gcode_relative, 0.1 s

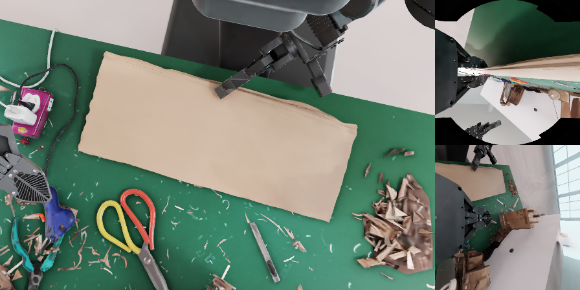R 350 -220 328, 37 69 -62, 88 -47 0, 0. L 57 -25 49, 68 -69 -26, 34 -2 94, 19. Camera 349 33 983, -19 -4 -98, -23 97 0

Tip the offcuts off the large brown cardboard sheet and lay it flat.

T2 G91 G1 X-0.9 Y0.0 Z-2.3 A-0.1 B3.6 C0.1 S25.3
